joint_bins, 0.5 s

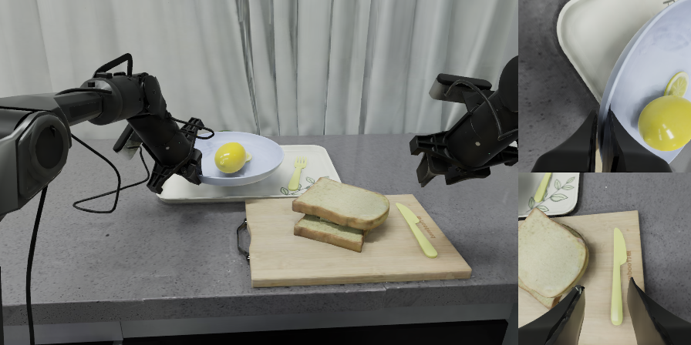R joints 2 63 -58 8 50 5, 292 -253 142, 60 11 -79, -2 -99 -15, 34. L joints -17 106 -93 -12 46 -68, 457 109 74, 46 -31 -83, 66 -50 55, 5. Camera -273 59 426, 90 -8 -43, -9 -100 0

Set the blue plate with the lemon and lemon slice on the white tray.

128 128 128 128 128 128 87 128 140 114 129 130 127 0
